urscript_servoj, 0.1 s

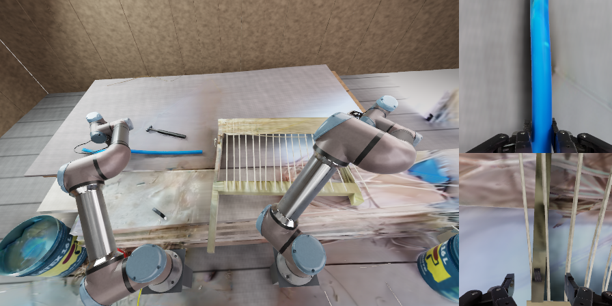R joints 40 -56 80 -124 -79 -46, 613 -735 224, 26 -2 -97, 6 100 0, 65. L joints 113 -21 38 -107 -89 118, 748 753 49, 0 1 -100, 100 -6 0, 26. Camera -126 -23 1049, 63 0 -78, -4 -100 -3
servoj([0.6909, -0.9692, 1.3957, -2.1686, -1.3845, -0.7958]) # right
rq_move(65) # right
servoj([1.9754, -0.3610, 0.6564, -1.8754, -1.5522, 2.0548]) # left
rq_move(180) # left

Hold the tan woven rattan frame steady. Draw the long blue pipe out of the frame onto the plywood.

rq_move(63) # right
servoj([1.9758, -0.3570, 0.6630, -1.8853, -1.5523, 2.0555]) # left
rq_move(255) # left
